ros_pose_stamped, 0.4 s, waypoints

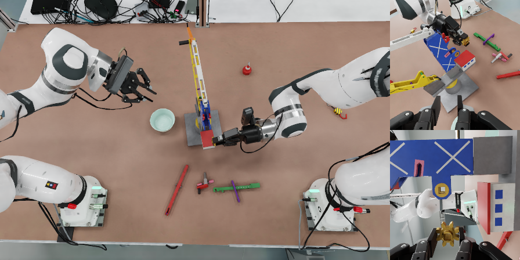R 183 -46 186, -22 97 -6, -1 -6 -100, 35. L 313 196 317, -15 -71 -69, -86 43 -26, 28. Camera -124 9 1060, 38 3 -93, 2 -100 -3
right_pose: {position: {x: 0.1826, y: -0.0455, z: 0.1862}, orientation: {x: -0.723, y: -0.071, z: 0.082, w: 0.682}}
right_gripper: {position: 0.0354}
left_pose: {position: {x: 0.3132, y: 0.1964, z: 0.3168}, orientation: {x: 0.441, y: -0.806, z: 0.301, w: 0.256}}
left_gripper: {position: 0.0276}

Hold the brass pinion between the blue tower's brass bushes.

right_pose: {position: {x: 0.2004, y: -0.0274, z: 0.1907}, orientation: {x: -0.704, y: -0.061, z: 0.066, w: 0.705}}
right_gripper: {position: 0.0000}
left_pose: {position: {x: 0.3132, y: 0.1963, z: 0.3167}, orientation: {x: 0.441, y: -0.806, z: 0.301, w: 0.256}}
left_gripper: {position: 0.0282}
